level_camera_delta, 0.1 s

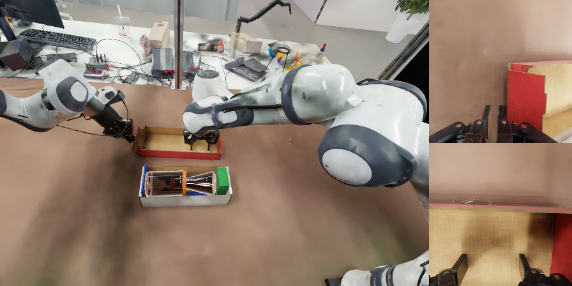R 29 707 560, 1 100 -3, 100 -1 7, 67. L -251 681 558, 50 87 1, 87 -50 3, 12. Camera 717, 10 76 64, 99 -13 0

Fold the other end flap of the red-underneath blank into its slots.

R494528509503501500501 L517494500501498501507
